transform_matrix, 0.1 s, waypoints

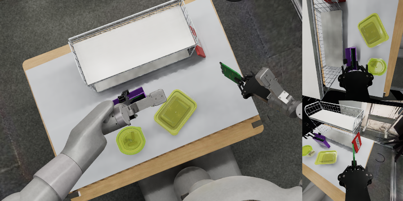R 324 -248 190, 72 40 -57, 48 -88 0, 4. L 388 119 144, 17 -23 -96, -99 -5 -16, 13. Camera 285 88 1378, 7 -3 -100, -38 -92 0
right matrix: 0.505 0.482 0.716 0.324 0.274 -0.876 0.397 -0.248 0.818 -0.004 -0.575 0.190; gripper: 0.004
left matrix: 0.008 -0.985 0.171 0.388 -0.971 -0.048 -0.232 0.119 0.237 -0.164 -0.958 0.144; gripper: 0.013

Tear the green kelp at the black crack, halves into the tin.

right matrix: 0.578 0.402 0.710 0.326 0.190 -0.912 0.363 -0.256 0.794 -0.075 -0.603 0.199; gripper: 0.000
left matrix: -0.115 -0.979 0.171 0.377 -0.966 0.071 -0.247 0.143 0.230 -0.193 -0.954 0.154; gripper: 0.012
